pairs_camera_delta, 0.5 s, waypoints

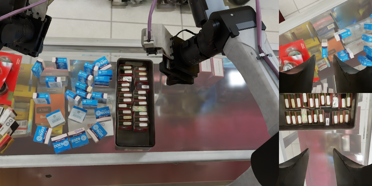R 73 -48 779, -64 29 71, 3 -91 40, 43. L -265 -121 796, 9 -15 98, 92 39 -3, 30. Camera 853, 13 -37 -92

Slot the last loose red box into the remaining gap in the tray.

R: position x=+15 y=+8 z=-4 rotation rx=+0.7 ry=-0.5 rz=-3.1 grip=+1 | L: grip=+1
